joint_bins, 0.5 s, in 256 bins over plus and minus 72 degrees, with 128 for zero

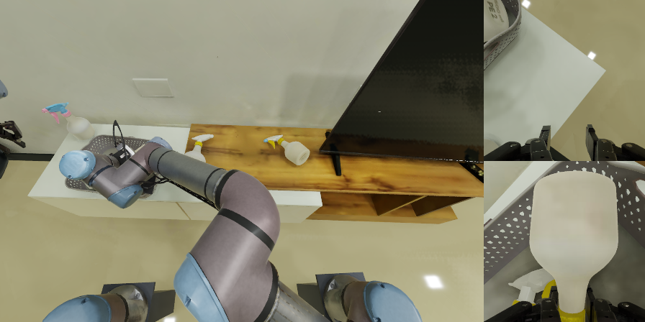R joints 145 -32 53 -131 -109 -81, 480 423 476, 45 9 -89, -63 -67 -39, 31. L joints 120 -62 78 -106 -90 -2, 520 801 589, 0 0 -100, -53 85 0, 42. Camera 75 1 1177, 53 -4 -85, -4 -100 2

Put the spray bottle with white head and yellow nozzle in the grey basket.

128 128 128 127 128 127 121 128 128 128 128 128 128 123
